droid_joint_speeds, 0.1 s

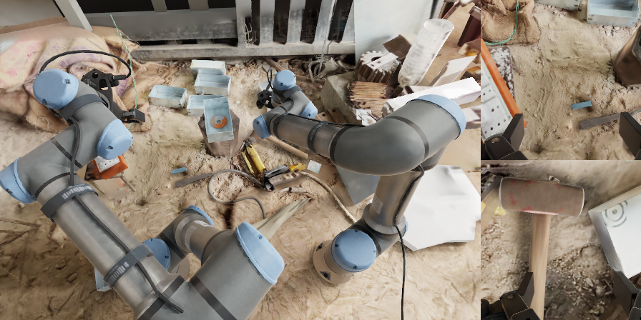R joints -60 -106 -107 -48 84 -32, 585 -153 109, 18 -3 -98, 86 -49 17, 76. L joints -45 -53 -112 -84 71 39, 371 372 408, 46 2 -89, 3 -100 0, 88. Camera -146 21 1004, 52 0 -85, -4 -100 -3

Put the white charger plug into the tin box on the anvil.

[0.00, 0.01, 0.00, 0.00, 0.00, 0.00, 0.14, 0.01, -0.24, 0.08, -0.01, 0.14, 0.44, 0.00]
